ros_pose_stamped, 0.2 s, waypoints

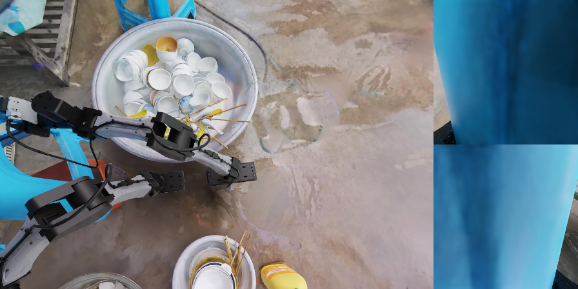R 211 502 535, 16 98 -8, 98 -15 13, 44. L -141 642 547, 58 81 -8, 80 -58 -15, 42. Camera -105 -18 1129, 27 -10 -96, -14 -99 6
right_pose: {position: {x: 0.2112, y: 0.5016, z: 0.5354}, orientation: {x: -0.528, y: -0.511, z: -0.542, w: 0.407}}
right_gripper: {position: 0.0443}
left_pose: {position: {x: -0.1405, y: 0.6424, z: 0.5467}, orientation: {x: -0.677, y: -0.288, z: -0.578, w: 0.354}}
left_gripper: {position: 0.0423}

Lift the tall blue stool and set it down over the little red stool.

right_pose: {position: {x: 0.2035, y: 0.4834, z: 0.5636}, orientation: {x: -0.489, y: -0.507, z: -0.574, w: 0.418}}
right_gripper: {position: 0.0050}
left_pose: {position: {x: -0.1353, y: 0.6207, z: 0.5428}, orientation: {x: -0.682, y: -0.205, z: -0.582, w: 0.392}}
left_gripper: {position: 0.0026}
